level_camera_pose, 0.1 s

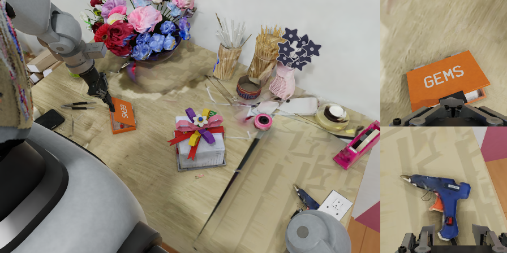R 305 745 236, 35 87 35, 72 -1 -70, 46. L -266 758 644, 24 97 -2, -7 0 -100, 0. Camera 848, 0 81 59, 100 0 0
R576686309535587535572499430046 L433690411524597498493500400000

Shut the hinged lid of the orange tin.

R576686309535587535572499430047 L431692410529596498493500400000
